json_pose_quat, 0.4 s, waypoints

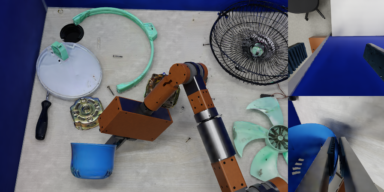R 340 112 58, -34 55 -76, 8 -79 -61, 6. L 260 461 443, 0 1 -100, 100 -2 0, 88. Camera 62 20 955, 43 1 -90, 3 -100 0
{"right": {"position": [0.340, 0.112, 0.058], "rotation": [0.312, -0.933, -0.094, 0.151], "gripper": 0.006}, "left": {"position": [0.260, 0.461, 0.443], "rotation": [0.003, -0.714, -0.700, -0.001], "gripper": 0.088}}

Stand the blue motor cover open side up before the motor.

{"right": {"position": [0.341, 0.098, 0.062], "rotation": [0.413, -0.888, -0.201, 0.035], "gripper": 0.000}, "left": {"rotation": [0.003, -0.715, -0.699, -0.001]}}
